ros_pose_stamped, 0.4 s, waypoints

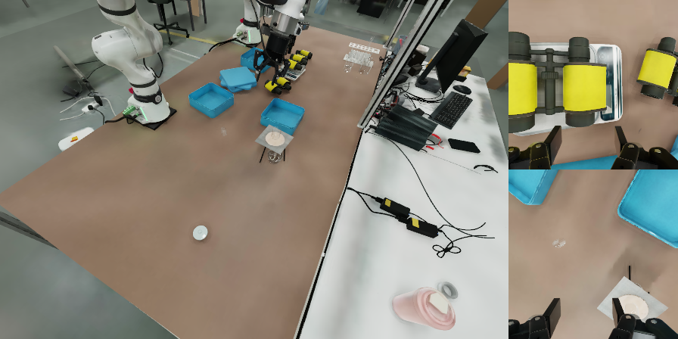R 527 -367 300, -10 -30 -95, 85 47 -24, 62. L 393 274 125, 7 -26 -96, -8 -96 25, 61. Camera 828 -1101 776, -23 55 -80, 88 46 7
right_pose: {position: {x: 0.5272, y: -0.3673, z: 0.3000}, orientation: {x: 0.493, y: 0.855, z: -0.157, w: 0.033}}
right_gripper: {position: 0.0622}
left_pose: {position: {x: 0.3927, y: 0.2743, z: 0.1255}, orientation: {x: 0.990, y: -0.034, z: 0.038, w: 0.130}}
left_gripper: {position: 0.0612}

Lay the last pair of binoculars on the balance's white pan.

right_pose: {position: {x: 0.5277, y: -0.3670, z: 0.3001}, orientation: {x: 0.493, y: 0.855, z: -0.157, w: 0.034}}
right_gripper: {position: 0.0625}
left_pose: {position: {x: 0.3889, y: 0.2903, z: 0.2076}, orientation: {x: 0.991, y: -0.034, z: 0.030, w: 0.125}}
left_gripper: {position: 0.0616}
